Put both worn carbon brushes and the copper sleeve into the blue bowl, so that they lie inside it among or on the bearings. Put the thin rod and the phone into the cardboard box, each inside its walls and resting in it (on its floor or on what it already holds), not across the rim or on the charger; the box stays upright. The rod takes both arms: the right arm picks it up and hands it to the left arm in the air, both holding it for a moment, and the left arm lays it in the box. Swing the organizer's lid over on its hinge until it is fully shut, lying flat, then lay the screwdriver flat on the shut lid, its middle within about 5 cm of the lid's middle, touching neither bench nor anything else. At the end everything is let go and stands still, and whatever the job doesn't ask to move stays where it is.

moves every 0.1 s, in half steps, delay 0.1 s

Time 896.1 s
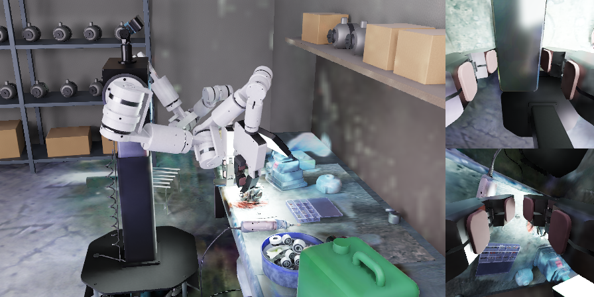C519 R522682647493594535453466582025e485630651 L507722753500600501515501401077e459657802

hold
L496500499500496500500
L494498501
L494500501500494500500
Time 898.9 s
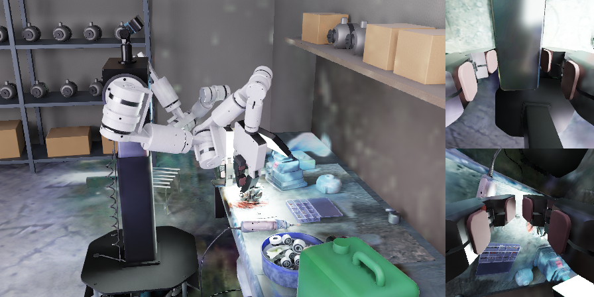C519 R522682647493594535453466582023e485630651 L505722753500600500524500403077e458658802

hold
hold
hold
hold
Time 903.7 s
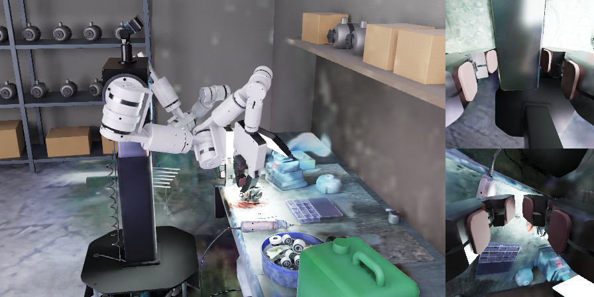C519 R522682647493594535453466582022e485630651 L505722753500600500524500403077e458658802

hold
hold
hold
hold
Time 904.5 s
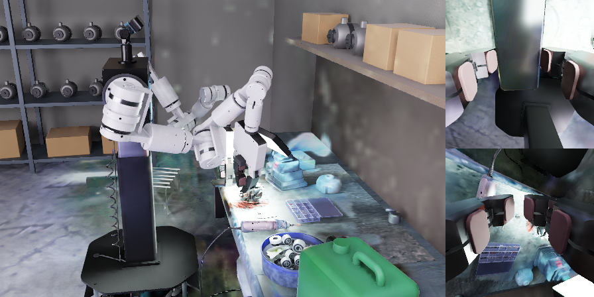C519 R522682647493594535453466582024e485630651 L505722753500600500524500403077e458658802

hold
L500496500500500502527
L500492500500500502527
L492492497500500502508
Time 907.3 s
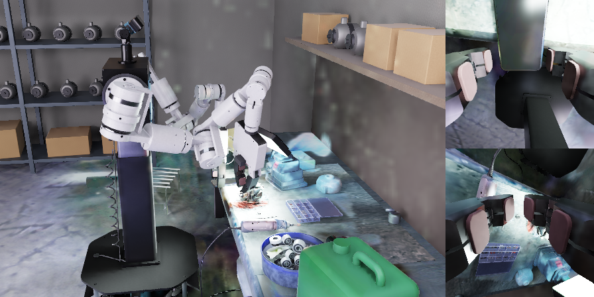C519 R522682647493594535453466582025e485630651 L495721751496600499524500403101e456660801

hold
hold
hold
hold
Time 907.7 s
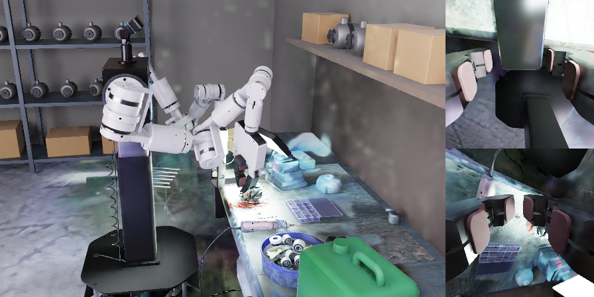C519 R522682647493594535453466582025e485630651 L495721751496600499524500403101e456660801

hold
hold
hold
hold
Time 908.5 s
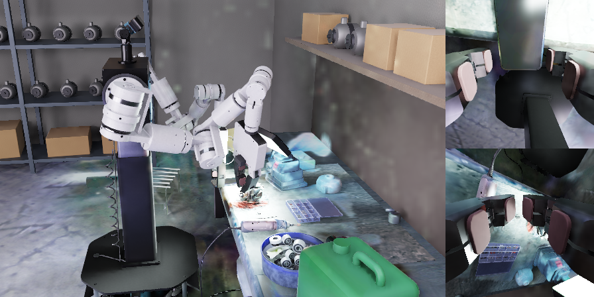C519 R522682647493594535453466582023e485630651 L495721751496600499524500403101e456660801

hold
hold
hold
hold
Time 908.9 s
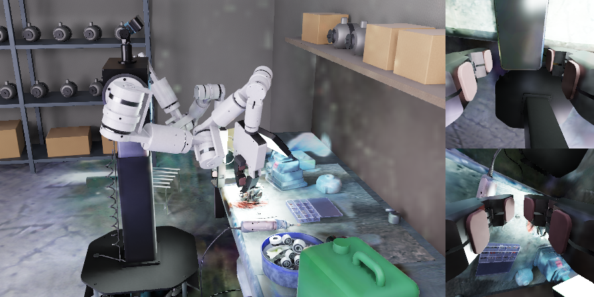C519 R522682647493594535453466582023e485630651 L495721751496600499524500403101e456660801

hold
hold
hold
hold
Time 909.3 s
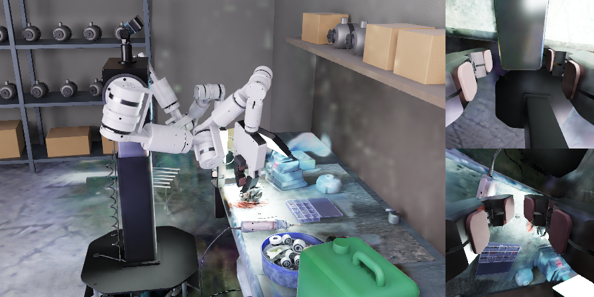C519 R522682647493594535453466582025e485630651 L495721751496600499524500403101e456660801

hold
hold
hold
hold
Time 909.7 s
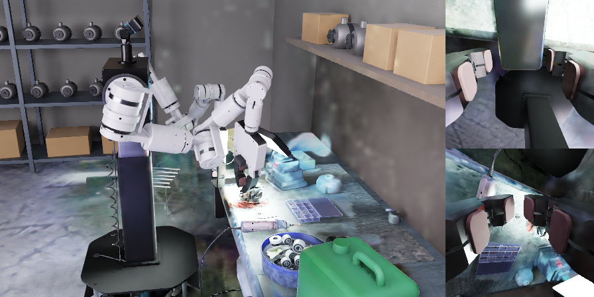C519 R522682647493594535453466582025e485630651 L495721751496600499524500403101e456660801

hold
hold
hold
hold
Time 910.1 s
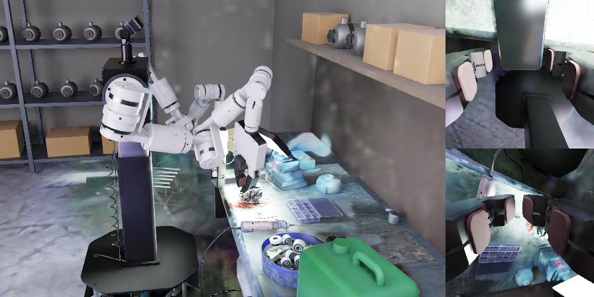C519 R522682647493594535453466582025e485630651 L495721751496600499524500403101e456660801

hold
hold
hold
hold
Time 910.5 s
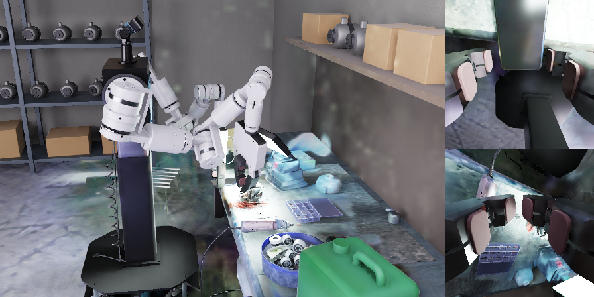C519 R522682647493594535453466582023e485630651 L495721751496600499524500403101e456660801

hold
hold
hold
hold
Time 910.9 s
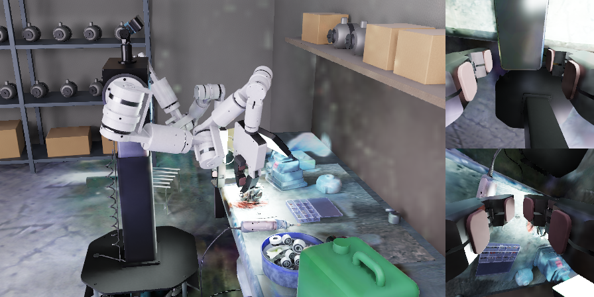C519 R522682647493594535453466582023e485630651 L495721751496600499524500403101e456660801

hold
hold
hold
hold
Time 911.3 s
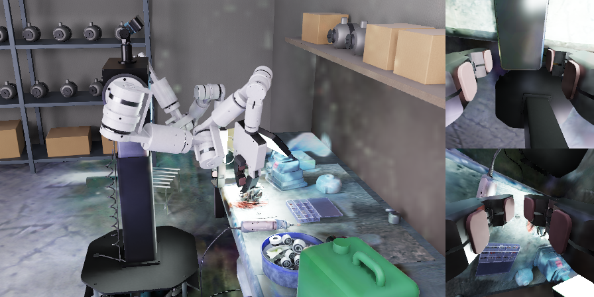C519 R522682647493594535453466582024e485630651 L495721751496600499524500403101e456660801

hold
hold
hold
hold
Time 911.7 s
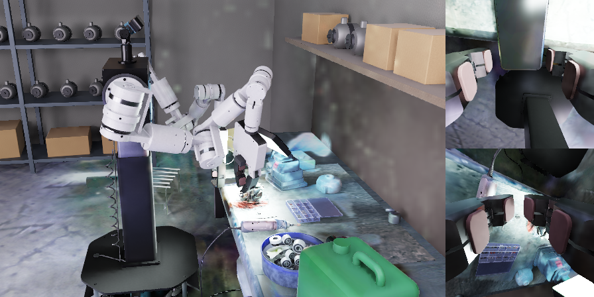C519 R522682647493594535453466582025e485630651 L495721751496600499524500403101e456660801

hold
hold
hold
hold
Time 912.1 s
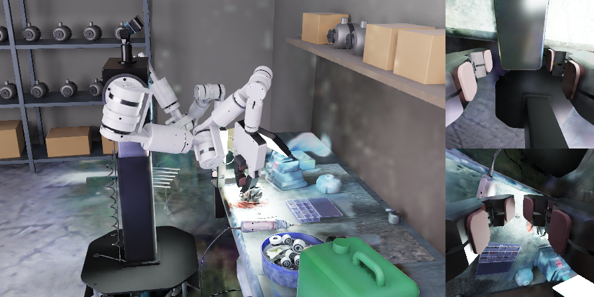C519 R522682647493594535453466582026e485630651 L495721751496600499524500403101e456660801

hold
hold
hold
hold
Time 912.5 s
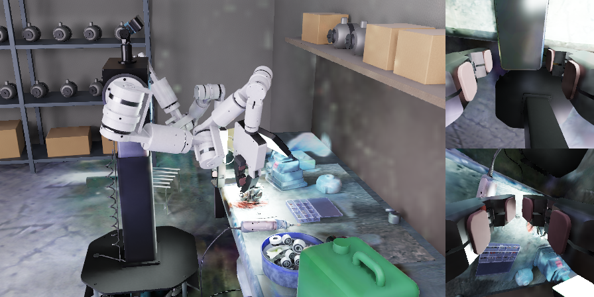C519 R522682647493594535453466582024e485630651 L495721751496600499524500403101e456660801

hold
hold
hold
hold
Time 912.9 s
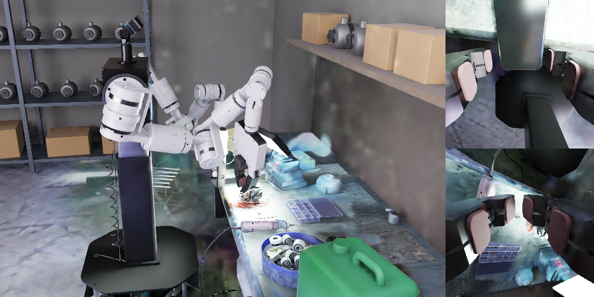C519 R522682647493594535453466582023e485630651 L495721751496600499524500403101e456660801

hold
hold
hold
hold
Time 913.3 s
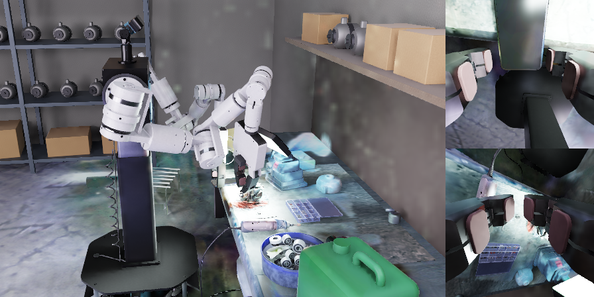C519 R522682647493594535453466582023e485630651 L495721751496600499524500403101e456660801

hold
hold
hold
hold
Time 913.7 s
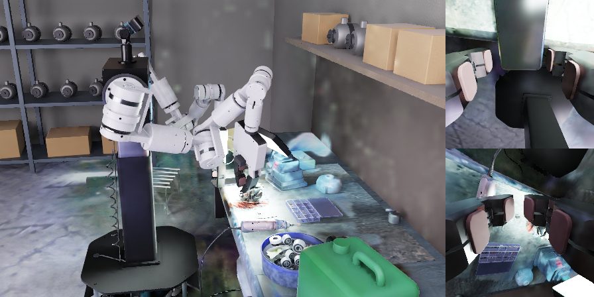C519 R522682647493594535453466582025e485630651 L495721751496600499524500403101e456660801

hold
hold
hold
hold
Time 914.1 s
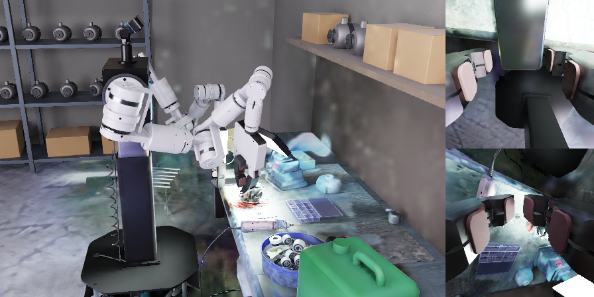C519 R522682647493594535453466582025e485630651 L495721751496600499524500403101e456660801

hold
hold
hold
hold
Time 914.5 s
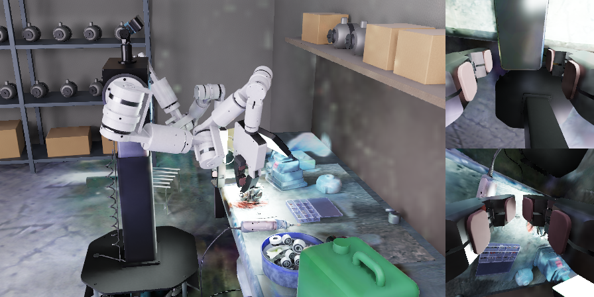C519 R522682647493594535453466582025e485630651 L495721751496600499524500403101e456660801

L498502498
L498504498
L500504498
L500504498
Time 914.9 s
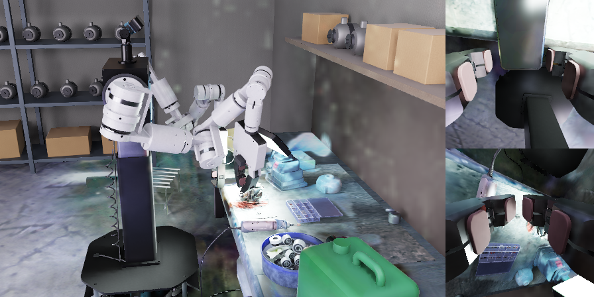C519 R522682647493594535453466582023e485630651 L494721751496600500524501403101e456660801

L498504498
L498504498
L500504500
L500504500
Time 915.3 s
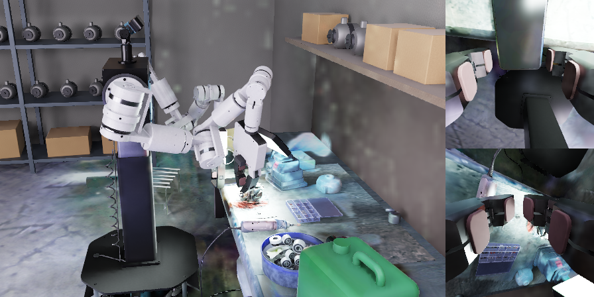C519 R522682647493594535453466582023e485630651 L494722751496600499524500403101e455661801

L500504498
L500504500
L500504500
L500504500
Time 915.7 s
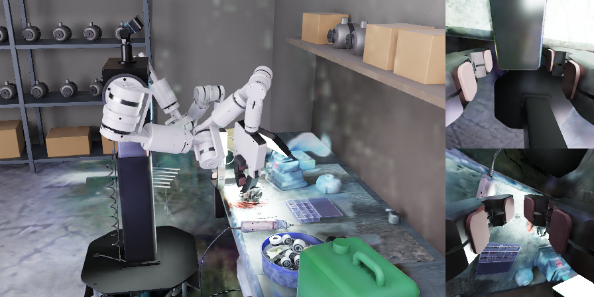C519 R522682647493594535453466582025e485630651 L494723750496600499524500403101e455661801

L500504502
L498504500
L498504500
L500504500
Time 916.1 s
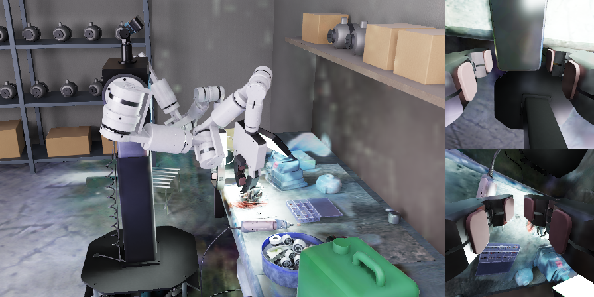C519 R522682647493594535453466582025e485630651 L494723750496600499524500403101e455661801

L500504500
L500504500
L500504500
hold
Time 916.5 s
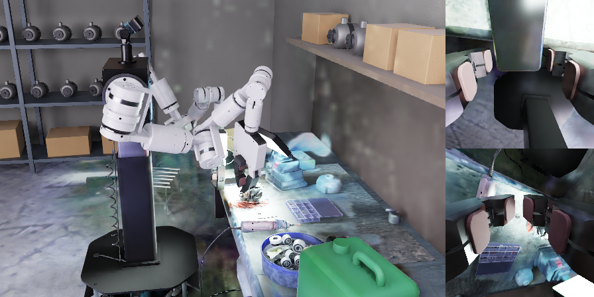C519 R522682647493594535453466582025e485630651 L494724750496600499524500403101e455661802

hold
hold
hold
hold
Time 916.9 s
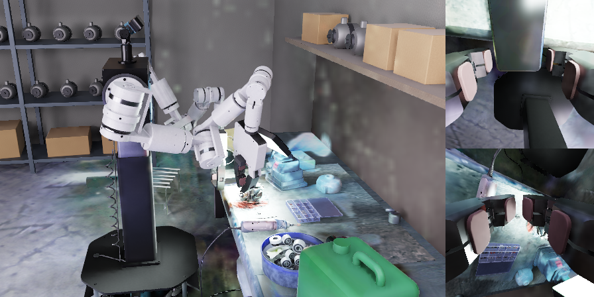C519 R522682647493594535453466582024e485630651 L494724750496600499524500403101e454661802

hold
hold
hold
hold
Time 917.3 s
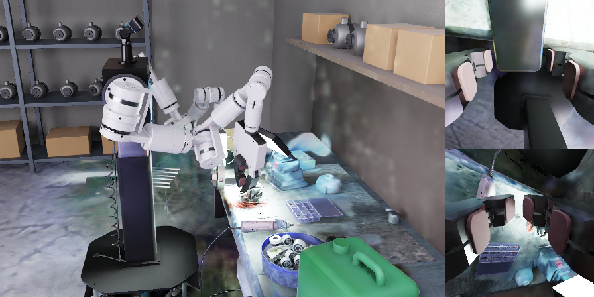C519 R522682647493594535453466582022e485630651 L494724750496600499524500403101e454661802

hold
hold
hold
hold
